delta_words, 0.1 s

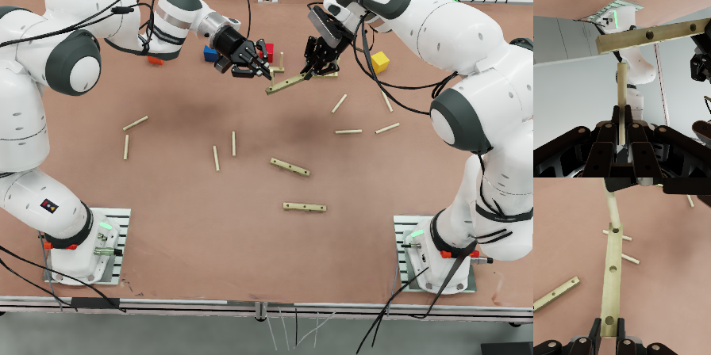R 131 927 740, -55 79 -29, -47 0 88, 17. L 20 858 682, 75 10 -65, 66 -20 73, 8. Camera 1169, 1 91 40, 100 -2 0

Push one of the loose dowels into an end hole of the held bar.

R right 0 close 17 L left 3 down 6 tipaway 1 close 7
